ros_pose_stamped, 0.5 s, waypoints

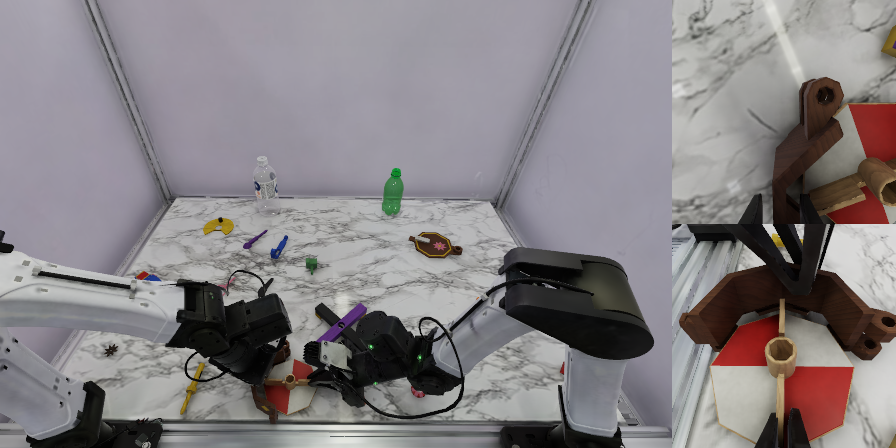R 108 35 29, 1 86 -51, 100 -1 0, 4. L 126 147 49, 24 -10 -97, -39 -92 0, 24. Camera -174 1 659, 77 -1 -64, 0 -100 1
right_pose: {position: {x: 0.1077, y: 0.0348, z: 0.0286}, orientation: {x: -0.618, y: -0.609, z: -0.353, w: 0.351}}
right_gripper: {position: 0.0037}
left_pose: {position: {x: 0.1259, y: 0.1467, z: 0.0486}, orientation: {x: 0.972, y: -0.195, z: 0.128, w: 0.028}}
left_gripper: {position: 0.0240}

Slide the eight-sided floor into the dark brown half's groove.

right_pose: {position: {x: 0.1078, y: 0.0350, z: 0.0289}, orientation: {x: -0.618, y: -0.609, z: -0.353, w: 0.351}}
right_gripper: {position: 0.0000}
left_pose: {position: {x: 0.1266, y: 0.1468, z: 0.0480}, orientation: {x: 0.972, y: -0.195, z: 0.128, w: 0.027}}
left_gripper: {position: 0.0000}
